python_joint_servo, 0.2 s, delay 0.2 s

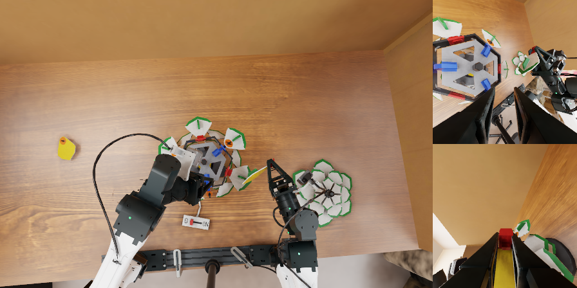R joints 2 44 30 2 -15 80, 307 -199 268, 94 28 -17, -12 -17 -98, 19. L joints -31 87 97 -65 29 -22, 276 -6 309, 19 -66 -73, -35 -74 58, 30. Camera 271 -28 1115, 12 -2 -99, -4 -100 1
right.servo_j([0.027, 0.762, 0.525, 0.035, -0.269, 1.393])
right.gripper.move(0.019)
left.servo_j([-0.538, 1.526, 1.689, -1.136, 0.514, -0.387])
left.gripper.move(0.030)

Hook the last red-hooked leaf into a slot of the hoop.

right.servo_j([0.634, 0.605, 0.364, 0.341, 0.501, 1.765])
right.gripper.move(0.000)
left.servo_j([-0.450, 1.651, 1.840, -1.258, 1.012, -0.376])
left.gripper.move(0.029)
